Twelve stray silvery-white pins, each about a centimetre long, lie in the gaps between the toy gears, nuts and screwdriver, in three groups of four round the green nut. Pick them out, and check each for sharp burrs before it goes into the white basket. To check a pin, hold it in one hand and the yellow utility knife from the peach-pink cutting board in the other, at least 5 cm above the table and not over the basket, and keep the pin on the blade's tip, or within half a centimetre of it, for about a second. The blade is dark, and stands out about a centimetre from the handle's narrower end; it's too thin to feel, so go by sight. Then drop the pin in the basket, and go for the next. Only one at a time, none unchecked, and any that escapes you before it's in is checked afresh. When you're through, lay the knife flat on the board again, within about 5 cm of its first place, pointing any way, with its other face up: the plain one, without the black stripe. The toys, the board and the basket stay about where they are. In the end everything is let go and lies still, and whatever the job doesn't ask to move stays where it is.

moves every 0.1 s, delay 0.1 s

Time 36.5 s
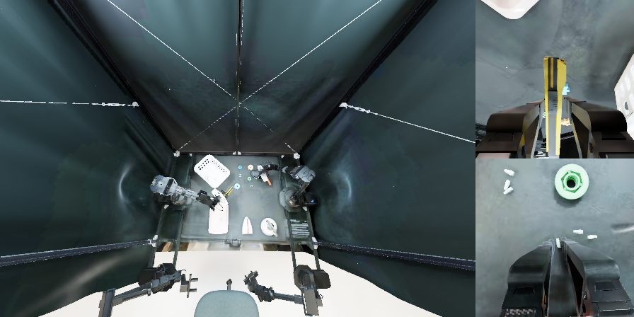C564 R545816353457589486467499594004 L483792315541582540570500428020

R508511491497499497500
R508511490497499496500
R508510491497499497500
R503489488497499497500
R499469486497500497500
R484455481498501498500
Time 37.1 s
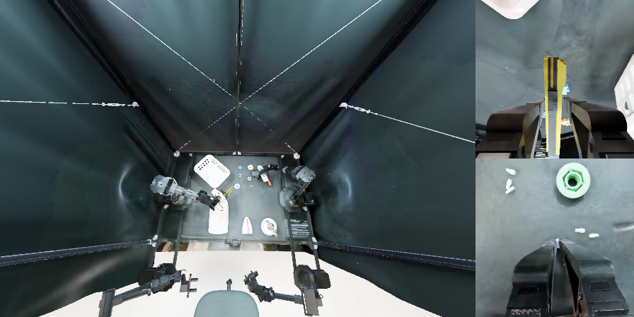C564 R545814352459590486468501595002 L483792315541582540570500428020

R471452477500502499500
R464454474501502500500
R462455475501502500500
R460458475501503500500
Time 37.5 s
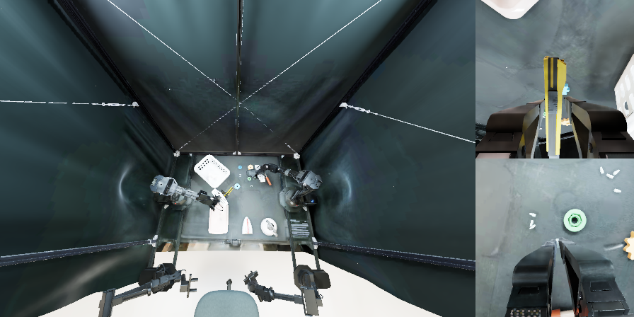C564 R535797346458590488473501596002 L483792315541582540570500428020

R458460474501503500500
R460469476501502500500
R464477478501502500500
R466485479501502500500
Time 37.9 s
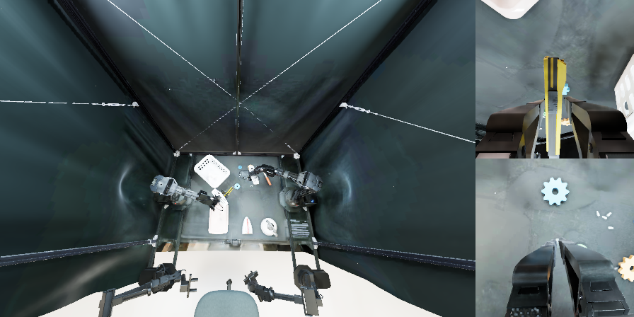C564 R520784338457590491478500598002 L483792315541582540570500428020

R479494486
R478495486500501499500
R473493486500503498500
R469491482
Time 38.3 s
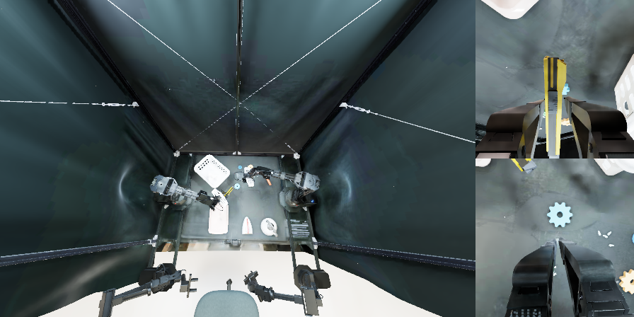C564 R510779334456590493482499598002 L483792315541582540570500428020

R471495482
R476499486501500499500
R481501491
R487501493
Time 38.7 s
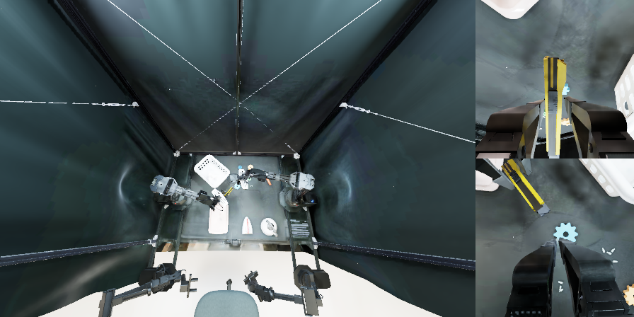C564 R500777329456590494483499599002 L483792315541582540570500428020

R490502494
R491502494
R491502495
R492502494
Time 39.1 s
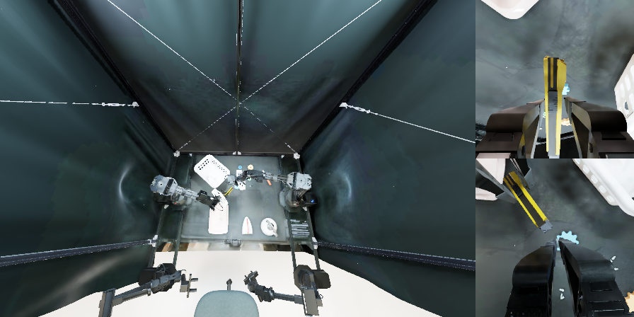C564 R496777328456590494483498599002 L483792315541582540570500428020

R493502494
R493502494
R493502494
R496502494
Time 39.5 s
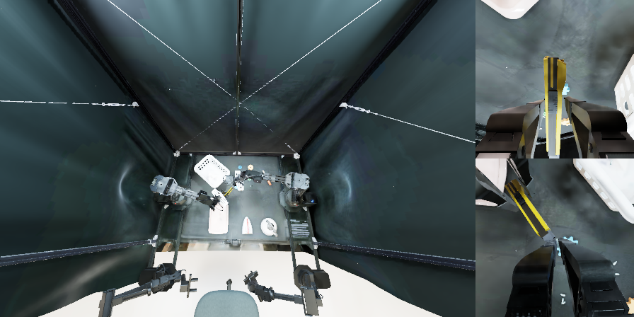C564 R493778327456590494483498599002 L483792315541582540570500428020

R499501497
R500501497
R500501498
R501502497
R500500498
R501501498
R501501497
R501501497
R501501498
R501501498
R501501498
R501501497
R501501497
R500501497
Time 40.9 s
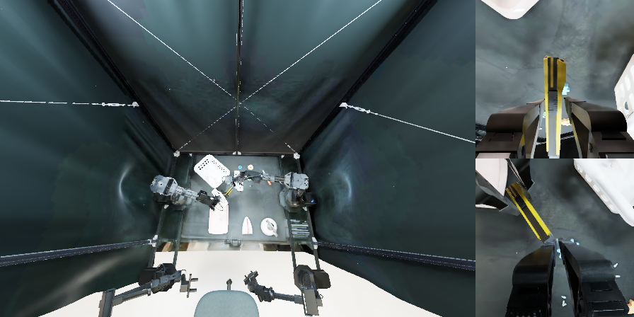C564 R492778326457590494483498599002 L483792315541582540570500428020

R500501497
R501501498
R500500498
hold
R500500498
hold
R501502498
R500501498
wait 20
R490497510500504502500
R479493520499507504500
